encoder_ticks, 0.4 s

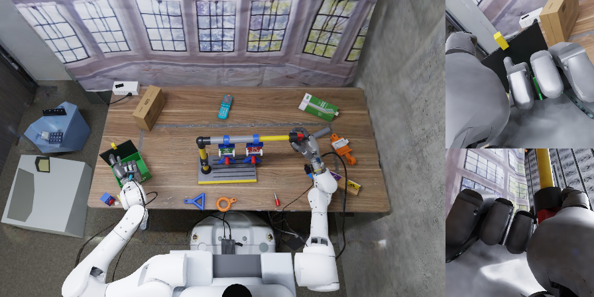R joints -54 -15 8 -73 47 36 61, 504 -234 328, -3 87 49, -100 -4 0, 39, tips -55 -136 240, -54 -188 240, -21 -141 139, -5 -146 136, 10 -155 126. L joints 93 65 -14 -137 -138 -59 50, 467 515 248, 90 39 20, 27 -13 -95, 49, tips -50 135 230, -51 196 230, -19 148 133, 3 148 132, 18 157 122. Camera -38 34 1387, 43 1 -90, -1 -100 -2
1431,1879,2141,1222,2581,2453,2737,39,-55,-136,240,-54,-188,240,-21,-141,139,-5,-146,136,10,-155,126,3103,2786,1888,492,475,1378,2616,49,-50,135,230,-51,196,230,-19,148,133,3,148,132,18,157,122

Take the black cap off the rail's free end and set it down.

1442,1860,2140,1241,2603,2452,2737,0,-55,-136,240,-54,-188,240,-21,-141,139,-5,-146,136,10,-155,126,3103,2786,1888,492,475,1378,2616,49,-50,135,230,-51,196,230,-19,148,133,3,148,132,18,157,122
